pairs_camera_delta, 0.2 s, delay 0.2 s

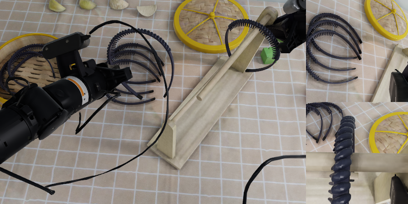R 250 -159 741, -61 -11 78, 61 -69 38, 11. L -76 -59 670, 39 -33 86, 87 -18 -46, 3. Camera 753, 0 -50 -86

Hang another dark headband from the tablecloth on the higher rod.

R: position x=+0 y=+0 z=+0 rotation rx=+0.1 ry=+0.0 rz=+0.0 grip=-5 | L: position x=+22 y=+15 z=-35 rotation rx=+15.9 ry=+4.1 rz=+14.6 grip=-3
